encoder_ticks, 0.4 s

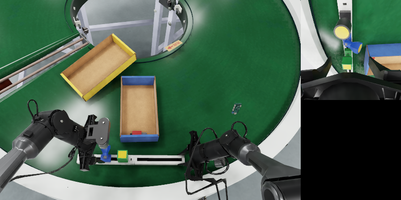R joints 4 92 -33 52 45 54, 216 -156 19, 2 55 -84, 100 -1 2, 30. L joints -22 86 -56 -30 60 86, 232 109 109, -2 -45 -89, 100 -5 0, 77. Camera -2 2 850, 48 -6 -88, -2 -100 5
2094,3098,1672,2644,2557,2668,30,1795,3028,1415,1705,2731,3029,77

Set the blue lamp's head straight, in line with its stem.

2094,3098,1672,2644,2557,2668,0,1791,3029,1411,1695,2727,3024,78
